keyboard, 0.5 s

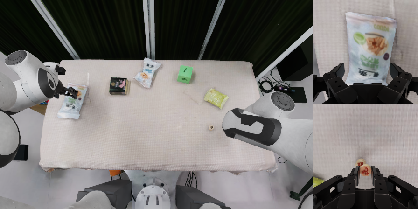R 382 791 181, 1 100 -2, -6 -2 -100, 22. L -452 784 335, 1 100 0, 100 -1 -4, 85. Camera 853, 0 94 35, 100 0 0

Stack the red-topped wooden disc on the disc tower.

R> f4 x10
